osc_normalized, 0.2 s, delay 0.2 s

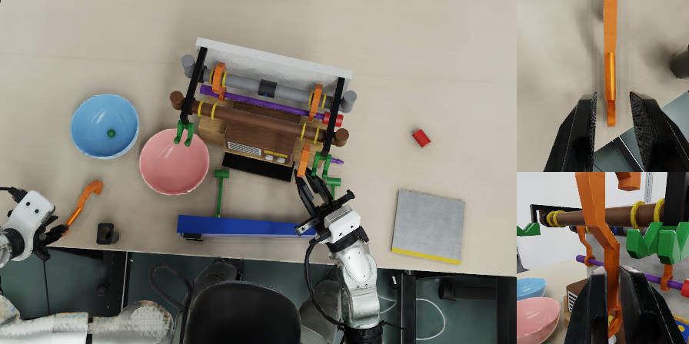R 278 -46 201, 75 61 27, 63 -77 0, 10. L 166 375 54, 48 -27 -84, -48 -88 1, 24. Camera 77 -5 940, 26 3 -97, 13 -99 0

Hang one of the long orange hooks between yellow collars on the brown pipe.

[0.000, 0.000, 0.000, 0.000, 0.000, 0.000, 1.00, 0.000, 0.000, 0.000, 0.000, 0.000, 0.000, 0.42]
